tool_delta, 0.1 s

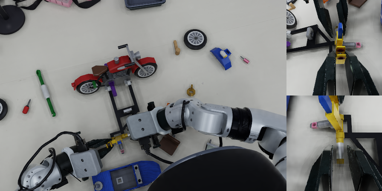R -26 672 148, -70 71 -13, -31 -13 94, 18. L -81 651 118, 76 46 47, 28 41 -87, 11. Camera 684, 0 94 34, 100 0 0

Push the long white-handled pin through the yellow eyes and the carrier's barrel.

R500500500500500500501 L501500500501500500515
